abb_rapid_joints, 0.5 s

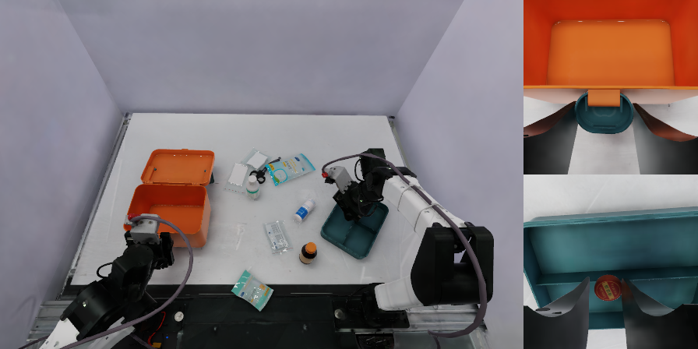R joints 1 86 57 -48 -15 -48, 277 -284 69, 22 26 -94, 77 -64 0, 26. L joints -38 8 18 -42 -32 -18, 176 271 108, 90 -2 -44, -3 -100 -2, 49. Camera -96 9 839, 56 -2 -83, -2 -100 2
T_ROB_R: MoveAbsJ [1.1,86.1,57.4,-48.4,-15.3,-48.0], vmax, fine, tool0;
T_ROB_R: g_MoveTo 25.7;
T_ROB_L: MoveAbsJ [-38.3,8.0,18.3,-42.4,-32.4,-17.7], vmax, fine, tool0;
T_ROB_L: g_MoveTo 49.2;

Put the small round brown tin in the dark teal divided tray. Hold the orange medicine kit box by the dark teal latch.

T_ROB_R: MoveAbsJ [-15.2,94.3,66.2,-54.9,-20.4,-69.1], vmax, fine, tool0;
T_ROB_R: g_MoveTo 0.0;
T_ROB_L: MoveAbsJ [-62.0,20.4,14.8,-32.8,-55.5,-33.4], vmax, fine, tool0;
T_ROB_L: g_MoveTo 5.2;
